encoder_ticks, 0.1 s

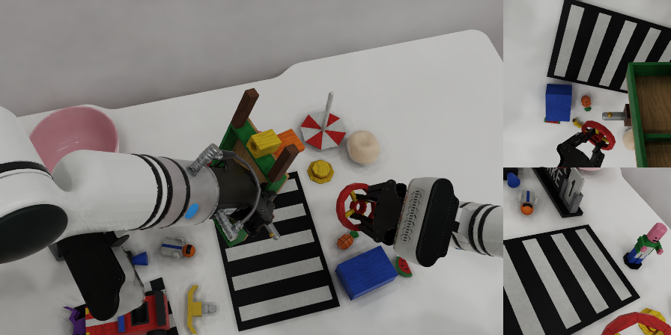R joints 6 88 -129 -99 35 31 -25, 364 -167 95, 55 39 -74, 81 -47 36, 23. L joints -51 -82 117 108 -72 -66 -176, 341 -6 278, 23 -56 -79, 95 29 6, 4. Camera 111 68 804, 45 -11 -89, -25 -97 0
2114,3048,581,919,2451,2398,1765,23,1466,1116,3382,3275,1224,1294,41,4

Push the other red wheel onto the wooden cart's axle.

2013,3074,546,921,2370,2242,1698,18,1487,1074,3393,3247,1259,1324,11,0
